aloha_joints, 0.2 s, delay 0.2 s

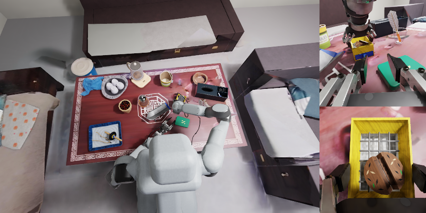R joints 7 59 -82 79 134 12 55, 587 -199 31, 46 -22 -86, -42 -91 0, 86. L joints 70 -67 16 -93 -9 -9 -1, 389 -103 106, 70 -68 -22, -69 -72 0, 36. Camera 0 40 1411, 37 -2 -93, -7 -100 0
[1.222, -1.175, 0.280, -1.631, -0.162, -0.153, -0.024, 0.35, 0.129, 1.030, -1.437, 1.377, 2.338, 0.216, 0.964, 0.86]

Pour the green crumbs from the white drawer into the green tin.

[1.223, -1.175, 0.280, -1.632, -0.163, -0.154, -0.024, 0.35, 0.125, 1.032, -1.438, 1.369, 2.335, 0.217, 0.961, 0.44]
